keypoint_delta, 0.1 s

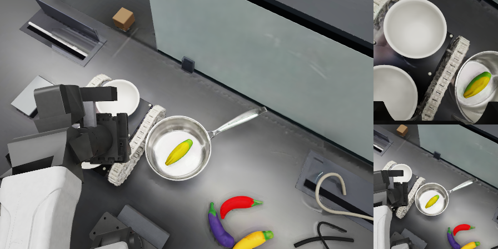R -147 519 104, 13 91 39, 99 -14 -2, 45. Camera 668, 2 95 32, 100 -2 0

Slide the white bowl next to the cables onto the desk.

R458501476504501495487491525
